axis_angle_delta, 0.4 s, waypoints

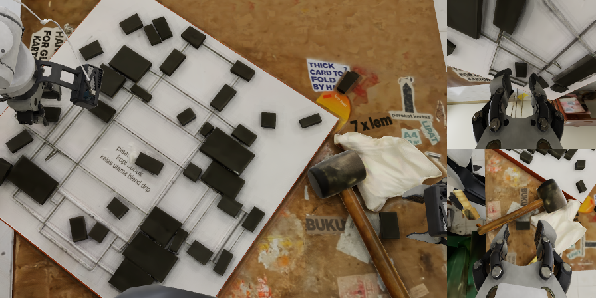R 426 -223 102, -26 68 -68, 93 36 0, 55. L 398 428 50, 1 0 -100, -96 -28 -1, 35. Camera 184 4 981, 27 10 -96, 35 -94 0

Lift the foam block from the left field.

right position: 0.0 0.0 0.0; gripper: 5.4
left position: -0.2 -0.1 -1.7; rotation: -0.11 0.69 0.71 0.6; gripper: 3.2
